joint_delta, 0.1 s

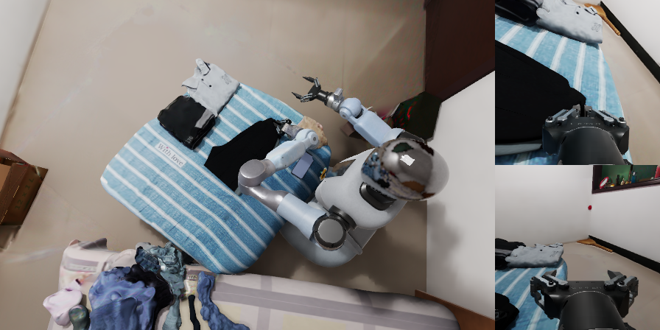R joints -83 66 44 117 26 -20 -7, 506 -318 161, 96 12 -25, 13 -99 0, 103. L joints 166 85 -97 -97 -127 -40 -68, 476 -132 41, 68 -15 -72, 16 -93 34, 10. Camera 238 373 1414, 13 -16 -98, -74 -67 1

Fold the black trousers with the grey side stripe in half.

L501500502499501501501490
